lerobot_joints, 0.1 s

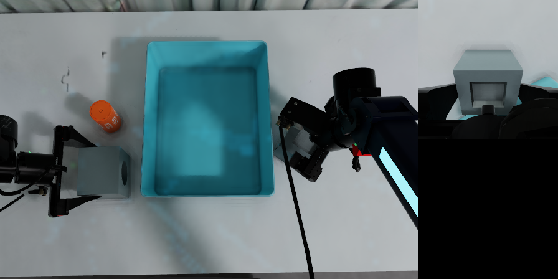R joints 3 133 95 -45 -10 -52, 455 -199 65, 11 17 -98, -83 56 0, 90. L joints 17 136 84 -53 48 -70, 384 231 62, 6 -77 -64, -100 -7 0, 93. Camera 268 2 763, 26 1 -96, 2 -100 0
{"right_j1.pos": 3.2, "right_j2.pos": 132.7, "right_j3.pos": 94.8, "right_j4.pos": -44.8, "right_j5.pos": -9.8, "right_j6.pos": -52.2, "right_grip.pos": 94, "left_j1.pos": 16.7, "left_j2.pos": 135.7, "left_j3.pos": 84.3, "left_j4.pos": -53.0, "left_j5.pos": 48.3, "left_j6.pos": -70.3, "left_grip.pos": 96}

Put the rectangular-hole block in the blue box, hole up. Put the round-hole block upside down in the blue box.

{"right_j1.pos": 3.2, "right_j2.pos": 132.4, "right_j3.pos": 94.9, "right_j4.pos": -45.2, "right_j5.pos": -9.9, "right_j6.pos": -52.3, "right_grip.pos": 76, "left_j1.pos": 16.3, "left_j2.pos": 134.6, "left_j3.pos": 84.6, "left_j4.pos": -53.9, "left_j5.pos": 47.5, "left_j6.pos": -71.1, "left_grip.pos": 78}
